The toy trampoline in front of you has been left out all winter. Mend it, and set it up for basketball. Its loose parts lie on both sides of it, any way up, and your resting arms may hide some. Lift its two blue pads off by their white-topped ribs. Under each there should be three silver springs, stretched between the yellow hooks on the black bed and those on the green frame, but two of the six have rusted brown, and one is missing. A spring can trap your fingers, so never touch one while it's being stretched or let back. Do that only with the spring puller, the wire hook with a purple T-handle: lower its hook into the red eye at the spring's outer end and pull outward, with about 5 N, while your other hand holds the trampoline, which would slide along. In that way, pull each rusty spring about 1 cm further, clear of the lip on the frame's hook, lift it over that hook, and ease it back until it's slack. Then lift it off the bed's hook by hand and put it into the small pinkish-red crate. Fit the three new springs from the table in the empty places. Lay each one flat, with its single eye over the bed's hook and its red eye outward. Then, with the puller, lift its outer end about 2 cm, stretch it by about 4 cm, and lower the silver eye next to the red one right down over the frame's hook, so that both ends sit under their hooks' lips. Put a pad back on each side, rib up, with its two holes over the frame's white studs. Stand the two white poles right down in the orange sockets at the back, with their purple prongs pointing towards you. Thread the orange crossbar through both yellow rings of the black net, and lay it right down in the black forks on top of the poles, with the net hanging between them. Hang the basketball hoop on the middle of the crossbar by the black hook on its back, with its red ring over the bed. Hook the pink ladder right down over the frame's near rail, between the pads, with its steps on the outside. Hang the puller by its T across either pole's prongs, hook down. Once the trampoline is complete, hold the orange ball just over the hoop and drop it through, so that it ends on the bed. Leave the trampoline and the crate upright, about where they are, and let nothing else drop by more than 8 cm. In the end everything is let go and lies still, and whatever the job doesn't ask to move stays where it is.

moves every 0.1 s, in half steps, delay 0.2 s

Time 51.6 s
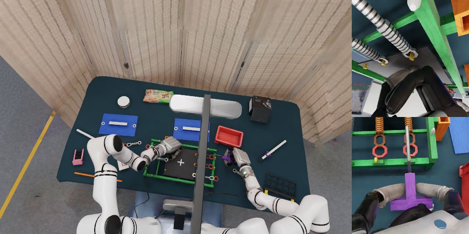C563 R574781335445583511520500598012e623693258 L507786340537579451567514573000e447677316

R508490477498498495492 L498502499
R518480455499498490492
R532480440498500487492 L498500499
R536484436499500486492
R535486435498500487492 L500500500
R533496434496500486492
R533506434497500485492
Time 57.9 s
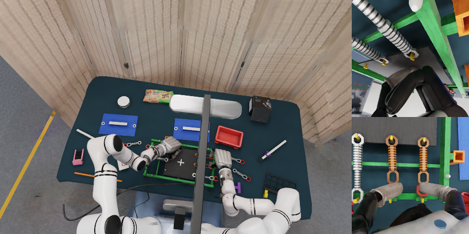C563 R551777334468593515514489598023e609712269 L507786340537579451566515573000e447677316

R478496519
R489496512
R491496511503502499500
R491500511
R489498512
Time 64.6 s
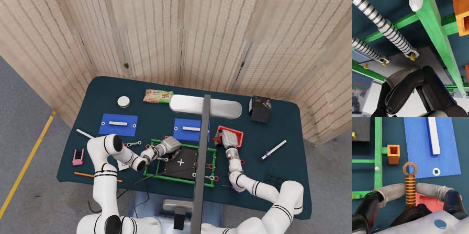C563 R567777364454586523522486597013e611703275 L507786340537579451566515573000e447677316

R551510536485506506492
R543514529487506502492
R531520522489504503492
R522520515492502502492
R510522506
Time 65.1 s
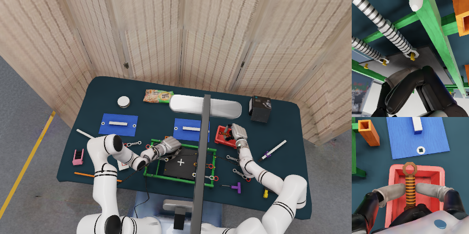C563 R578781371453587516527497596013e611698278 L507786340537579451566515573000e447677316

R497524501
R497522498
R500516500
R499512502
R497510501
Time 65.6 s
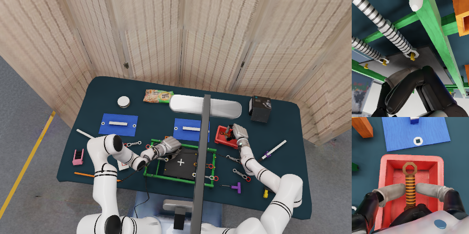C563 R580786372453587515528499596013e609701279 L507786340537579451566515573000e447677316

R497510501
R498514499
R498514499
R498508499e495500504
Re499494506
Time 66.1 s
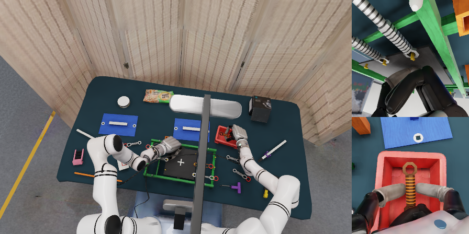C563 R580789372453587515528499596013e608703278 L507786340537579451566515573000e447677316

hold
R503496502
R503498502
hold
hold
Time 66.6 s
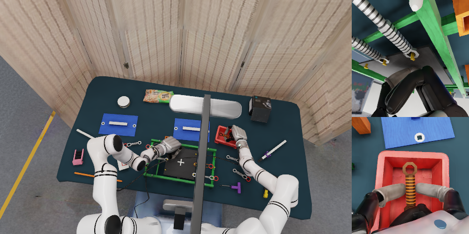C563 R580789372452587515527499596013e607703279 L507786340537579451566515573000e447677316

hold
hold
R498498499499500502514
R500498500499500502508
R502494501500500500515
R503492499498500499511
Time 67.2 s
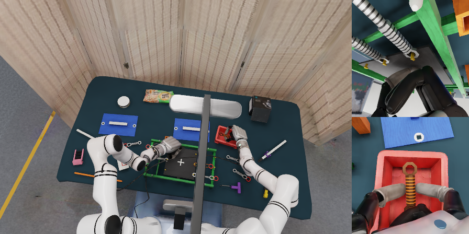C563 R580789372452586514527499596015e608702279 L507786340537579451566515573000e447677316

R505482498498500499507
R505472498
R507456499
R504448500
R506454501
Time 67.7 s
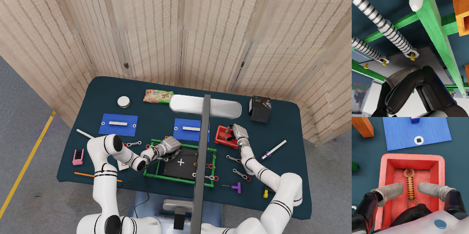C563 R580783371452587513527500596019e610697280 L507786340537579451566515573000e447677316

R507464499
R484478479499498497506
R462486462498494496506
R448496450495492497505
R457494450496492495500
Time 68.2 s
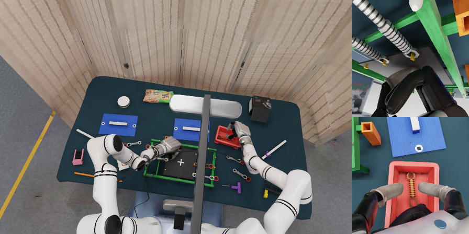C563 R576775368452587512525500597022e612689280 L507786340537579451566515573000e447677316

R455494449497492494500
R472496468498496496500
R473500466498496496500
R468500455497496494500
R452502443493494496500
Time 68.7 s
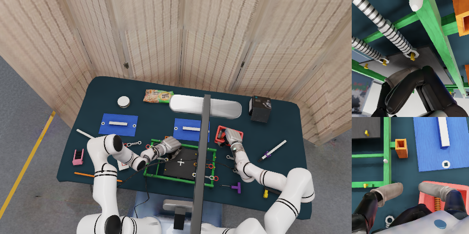C563 R567773358456589507519502598022e612686281 L507786340537579451566515573000e447677316

R469502462495496497500
R472504461495498497500
R464506450494496494500
R452508438493494496500
R470506460495498497500
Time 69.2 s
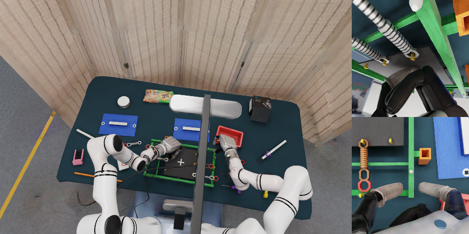C563 R555774344459591501514506599022e609687284 L507786340537579451566515573000e447677316

R473508462494498494500e478506519
R473508459494498494500
R466508455493496496500
R478506467495498497500
R481506473495498497500
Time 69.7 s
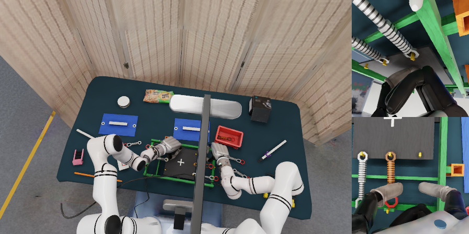C563 R548775335462592496512509599022e605689288 L507786340537579451566515573000e447677316

R488508477
R488506481
R491506483497500498500
R490506485
R490506485497500498500
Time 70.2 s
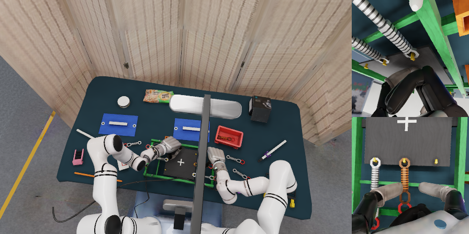C563 R544776330464593493512512599023e601692290 L507786340537579451566515573000e447677316

R489506487
R491504488497498498500
R495502493
hold
hold
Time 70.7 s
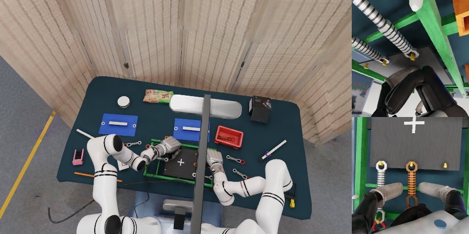C563 R542777328465593491511513598023e599694291 L507786340537579451566515573000e447677316

hold
R499510497
R498520499 L500500500
R499532497
R497536498499498502500
R495534497
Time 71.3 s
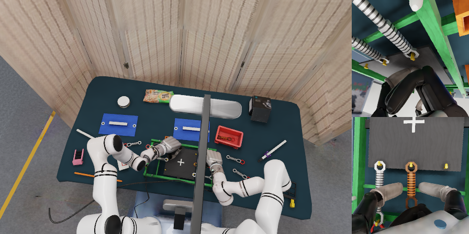C563 R542781328465593491511513599023e598696291 L507786340537579451566515573000e447677316

R497530498
R498520496
R498514496
R498508496500498500491
R500504496500498500491
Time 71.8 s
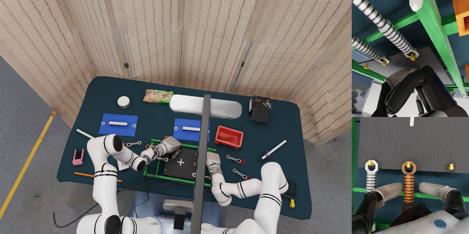C563 R541786328464593491510513599023e597699290 L507786340537579451566515573000e447677316

hold
hold
hold
hold
R500502500498500499483
R500500500498500499483
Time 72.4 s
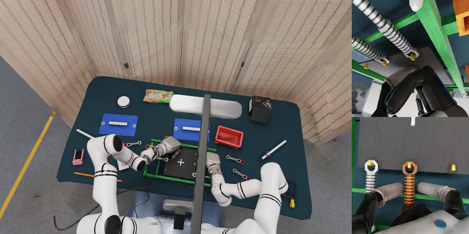C563 R541786328465593491509514599016e597700290 L507786340537579451566515573000e447677316

R499500502500500500493
R500500500500500500493
R500500500500500500493
hold
hold
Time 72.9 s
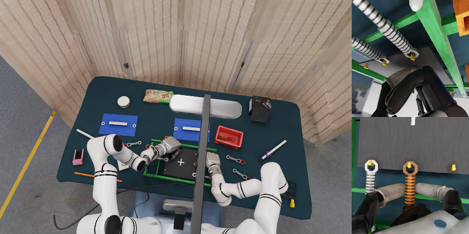C563 R541786328465593490509514599012e597699290 L507786340537579451566515573000e447677316

R496500500
R493500501
R495494502
R499490502
R501486503
R501484503
R501484503
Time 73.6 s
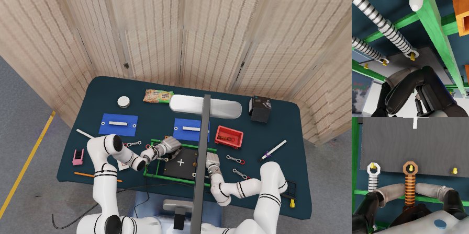C563 R540785327465593490509514599012e597699290 L507786340537579451566515573000e447677316

R501486503
R502486504
R501490503
R502494504
hold
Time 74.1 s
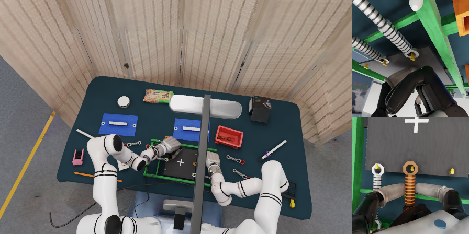C563 R540782327465593490509514599012e598696291 L507786340537579451566515573000e447677316

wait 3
R509484512
R518468521503502499493
R533468539505506498493
R542478547504506500493
R545484546504506500493
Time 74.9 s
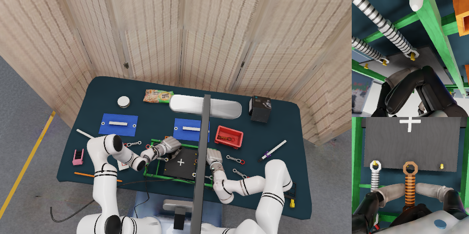C563 R543777332465593492511512599012e600692291 L507786340537579451566515573000e447677316

R545490546503506499493
R545496551503506499493
R549496555505506498493
R531498534
R531500534503504499493
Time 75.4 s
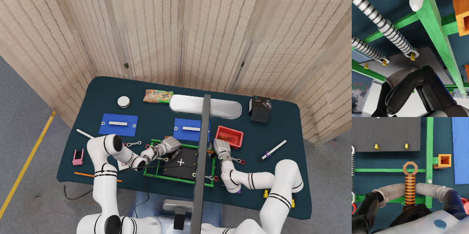C563 R556775346466594498517508598012e605686288 L507786340537579451566515573000e447677316

R539504545504506500493
R552504555505508498493
R531504534
R531506534503504502493
R540512543503504502493
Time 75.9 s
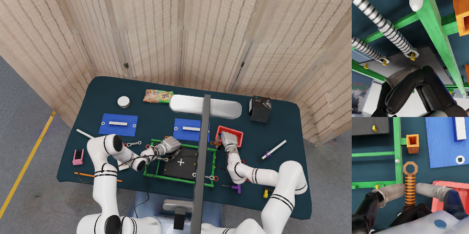C563 R565775355467594502521505598012e607685287 L507786340537579451566515573000e447677316

R551514552505506498493
R525510533
R523516529502504501493
R527522534
R530522533503504499493
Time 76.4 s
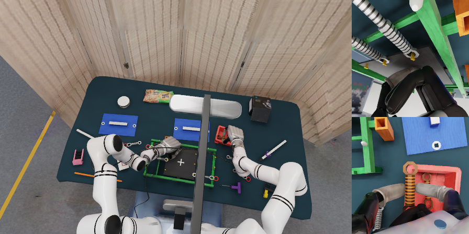C563 R574778365467594507525502597012e607687286 L507786340537579451566515573000e447677316

R516516521
R506522510
R504524509
R502526504499502502493
R502522504
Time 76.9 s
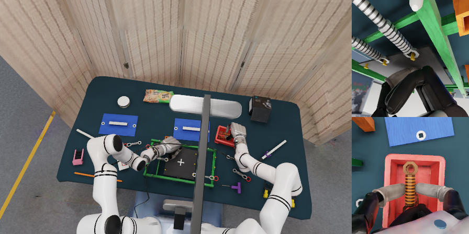C563 R580783371468594509527500596012e605691287 L507786340537579451566515573000e447677316

R501516503
R499514502
R497516498
R498518496
R497516498
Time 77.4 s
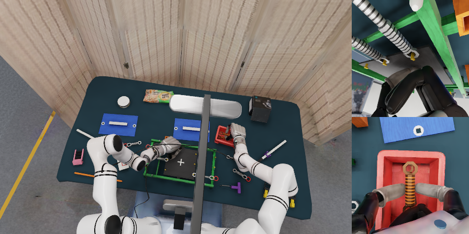C563 R581787372467594509528500596012e604695287 L507786340537579451566515573000e447677316

R498510499
R498504499
hold
hold
R498502499500500500514
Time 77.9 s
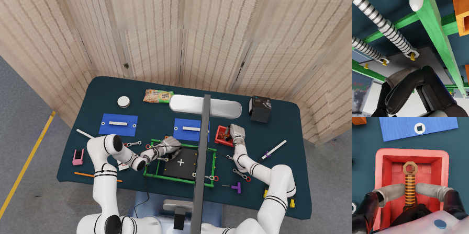C563 R580789372467594509528500596012e603697287 L507786340537579451566515573000e447677316

R500500500500500500509
R501498498500500500514
R503494499502500501511
R504480500502500501507
R504468500
R506454501
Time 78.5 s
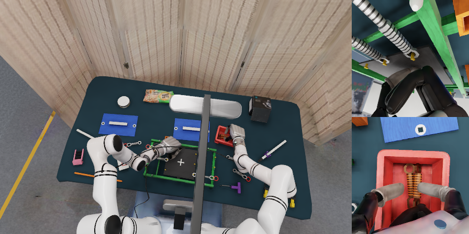C563 R580787371466594509527500596019e604695286 L507786340537579451566515573000e447677316

R503446502
R505450503
R505460503
R515474478501504498507
R522484453500506500507
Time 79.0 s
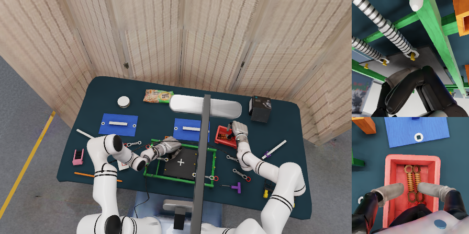C563 R581776371467594510528500596020e609687285 L507786340537579451566515573000e447677316

R529496436500506500505
R530500434501508498500
R527502435500508500500
R526514437498506499500
R528526438499506497500
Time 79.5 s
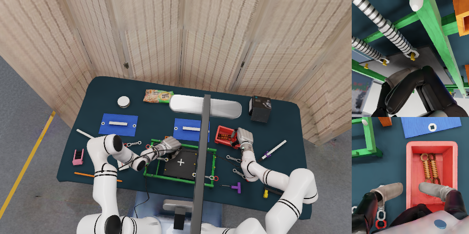C563 R585775357466593511532500595022e614685279 L507786340537579451566515573000e447677316

R522530437499506497500
R512520459
R510524474501504498500
R511528476
R511534469
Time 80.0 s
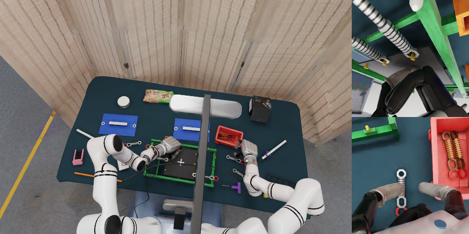C563 R590781344468594513537499593023e618689271 L507786340537579451566515573000e447677316

R510524478
R507520483498502499500
R506512490
R503512495
R503514495
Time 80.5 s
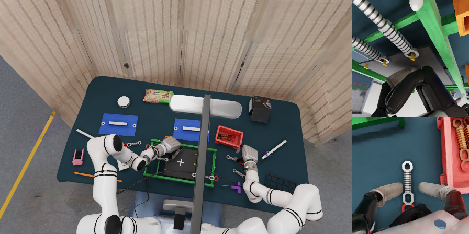C563 R592786340468594513537500593023e619694268 L507786340537579451566515573000e447677316

R501516494
R501516494
R501518494
R498516495
R498508496
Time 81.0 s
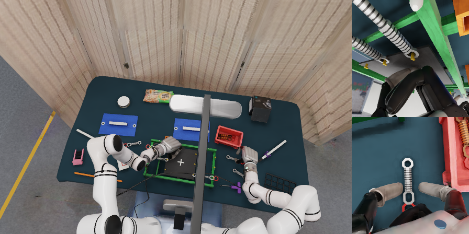C563 R593789340468594513538500593023e618696268 L507786340537579451566515573000e447677316

R499504497
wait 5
R498510499 L500500500
R496518500
R493528501
R494532503
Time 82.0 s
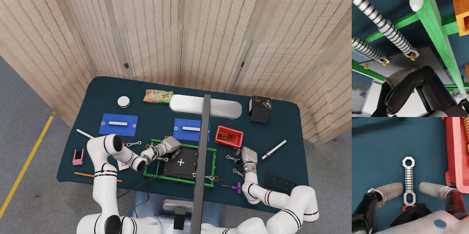C563 R592792340469594513538500593023e617698268 L507786340537579451566515573000e447677316

R495530502
R495524502
R496516502
R497510501
R499506502500500500491
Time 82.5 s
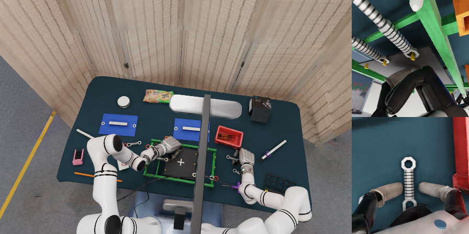C563 R591798340468594513538500593023e615703268 L507786340537579451566515573000e447677316

R499506502500500500491
R498506499500500500481
R499502497500500500483
R502500497500500500492
R502500497498500499492
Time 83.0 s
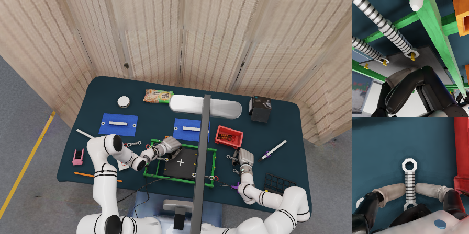C563 R591799340468594514538499593012e615704268 L506786340537579451566515573000e447677316

R503500499498500499492
hold
hold
hold
hold
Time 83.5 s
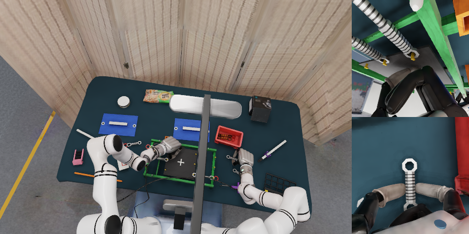C563 R591799340468594513538500593012e615704268 L506786340537579451566515573000e447677316

R501486498
R501474498
R502470504
R503480506
R502484505
R500482504
